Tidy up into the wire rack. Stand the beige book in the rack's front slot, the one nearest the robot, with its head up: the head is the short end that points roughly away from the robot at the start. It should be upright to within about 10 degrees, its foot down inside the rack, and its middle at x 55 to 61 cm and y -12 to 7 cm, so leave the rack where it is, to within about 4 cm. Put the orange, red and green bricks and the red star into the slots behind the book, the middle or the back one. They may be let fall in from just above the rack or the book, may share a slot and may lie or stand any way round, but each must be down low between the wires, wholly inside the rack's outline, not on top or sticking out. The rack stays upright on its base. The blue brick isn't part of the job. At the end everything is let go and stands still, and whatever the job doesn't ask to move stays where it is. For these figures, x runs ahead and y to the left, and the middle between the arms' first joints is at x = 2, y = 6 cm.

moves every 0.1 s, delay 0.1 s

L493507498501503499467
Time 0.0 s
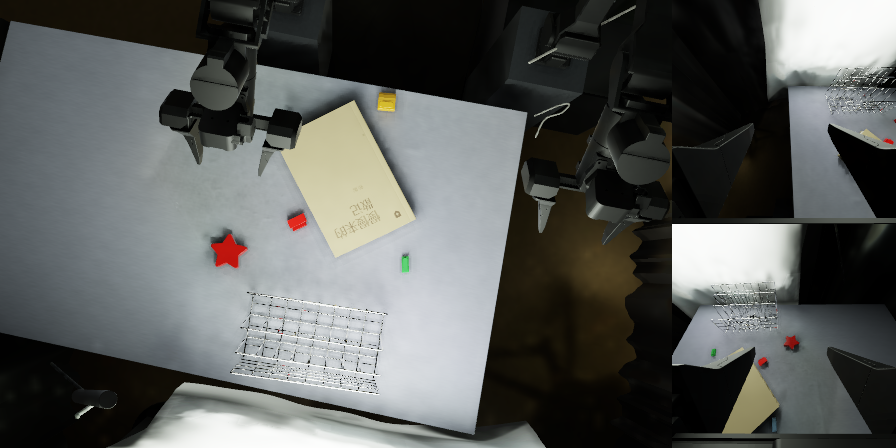C587 R465744284487568427402503520085 L586740258485564424402500520087

L486513496502506498467
L473526492506514491482
L463535490510522485500
L460539490513527481500
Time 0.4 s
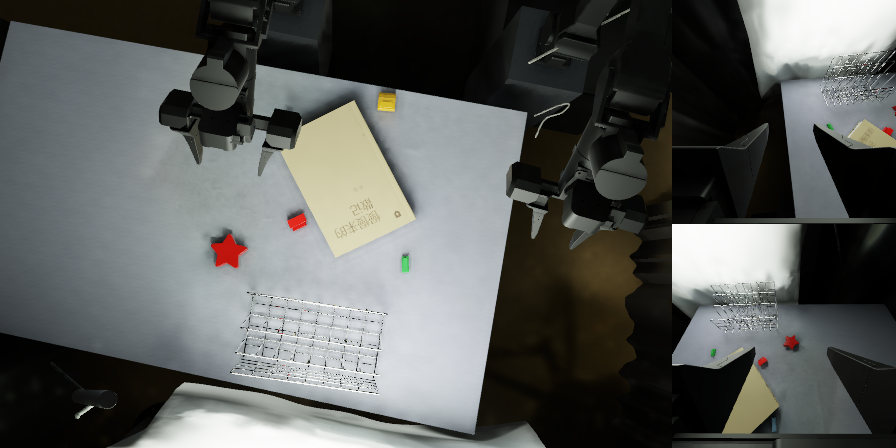C587 R465744284487568428402503520085 L579747256480569431406506533054

L462538491515529481500
L463536491515531481500
L463536491515533481500
L463537492515533483500
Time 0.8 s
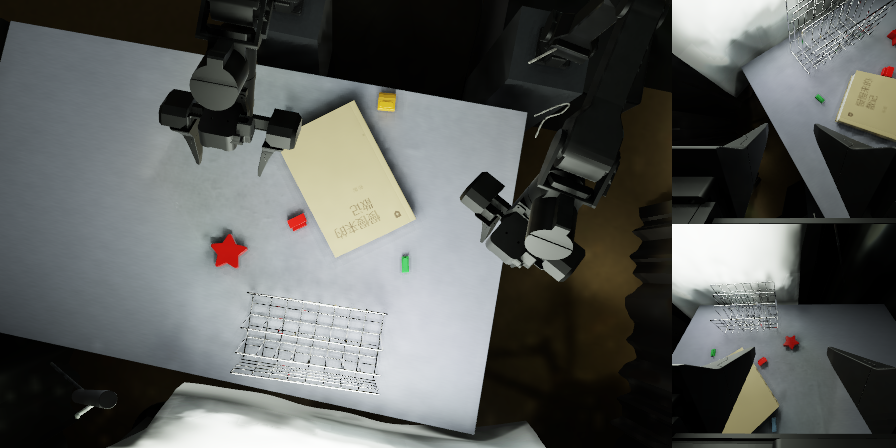C587 R465744284487568428402503520085 L563762252476587457431517571053

L463537492515533484500
L462539491515532487500
L461541491515532489500
L463540491511525493500
